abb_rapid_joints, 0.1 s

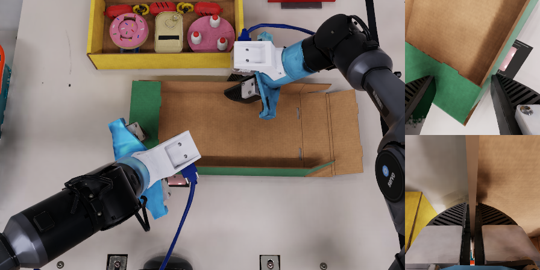R joints 7 123 -84 46 59 -108, 406 -83 167, 1 62 -78, -100 2 0, 2. L joints -52 90 -53 22 44 1, 257 70 207, 38 -6 -92, -85 -41 -32, 62. Camera 122 -29 834, 27 1 -96, 0 -100 -1
T_ROB_R: MoveAbsJ [6.6,122.7,-83.7,46.0,59.1,-107.6], vmax, fine, tool0;
T_ROB_R: g_MoveTo 2.5;
T_ROB_L: MoveAbsJ [-52.1,89.8,-53.4,21.7,43.9,1.1], vmax, fine, tool0;
T_ROB_L: g_MoveTo 61.8;

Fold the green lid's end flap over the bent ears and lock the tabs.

T_ROB_R: MoveAbsJ [6.5,122.4,-83.2,46.2,58.5,-107.5], vmax, fine, tool0;
T_ROB_R: g_MoveTo 0.0;
T_ROB_L: MoveAbsJ [-52.2,93.6,-58.6,23.1,48.8,-7.2], vmax, fine, tool0;
T_ROB_L: g_MoveTo 55.7;
